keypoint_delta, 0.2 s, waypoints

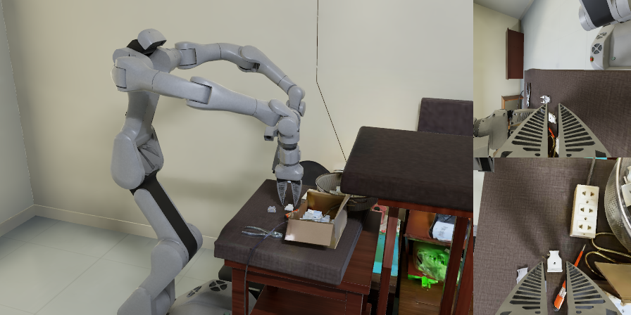R 203 787 1666, 5 99 16, 95 0 -30, 38. L 160 721 1836, -30 59 -75, 17 81 56, 17. Camera 823, 0 34 94, 100 0 0

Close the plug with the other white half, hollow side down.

R500506502496500500505500498 L500500500501504502499496497
